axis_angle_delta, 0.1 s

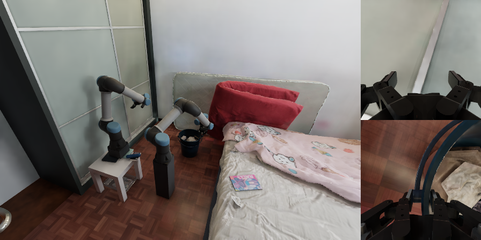R 726 -409 267, -4 8 -100, -42 90 9, 28. L 532 426 629, 11 82 -56, -94 -9 -32, 85. Camera -994 -804 1485, 81 32 -49, 37 -93 0

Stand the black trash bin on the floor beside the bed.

right position: 0.0 -0.1 3.2; rotation: -0.49 -0.87 0.00 0.1; gripper: 0.0
left position: 0.0 0.0 0.0; gripper: 8.5
